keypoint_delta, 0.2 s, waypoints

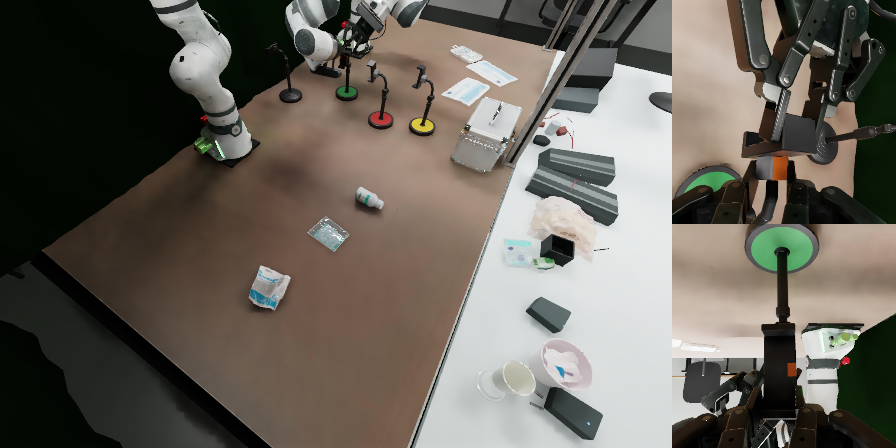R 31 531 1248, 35 42 84, -92 0 39, 31. L 47 558 1280, -63 73 -26, -77 -55 33, 27. Camera 765, 1 82 57, 100 -1 0

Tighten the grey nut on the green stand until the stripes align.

R500500500472500512528500488 L472485509571549474535509490
